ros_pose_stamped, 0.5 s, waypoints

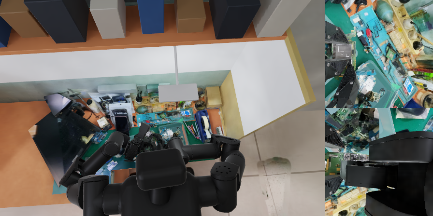R 285 27 109, 67 32 -67, 74 -38 55, 51. L 304 61 122, 47 -28 -84, -52 -85 -1, 30. Camera 52 -16 1270, 34 -1 -94, -6 -100 -1
right_pose: {position: {x: 0.2852, y: 0.0270, z: 0.1088}, orientation: {x: 0.732, y: 0.549, z: 0.396, w: 0.080}}
right_gripper: {position: 0.0508}
left_pose: {position: {x: 0.3045, y: 0.0614, z: 0.1221}, orientation: {x: 0.923, y: -0.262, z: 0.273, w: 0.072}}
left_gripper: {position: 0.0299}

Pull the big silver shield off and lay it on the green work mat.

right_pose: {position: {x: 0.2863, y: 0.0248, z: 0.1074}, orientation: {x: 0.732, y: 0.549, z: 0.395, w: 0.083}}
right_gripper: {position: 0.0442}
left_pose: {position: {x: 0.2982, y: 0.0728, z: 0.1419}, orientation: {x: 0.922, y: -0.261, z: 0.277, w: 0.067}}
left_gripper: {position: 0.0000}
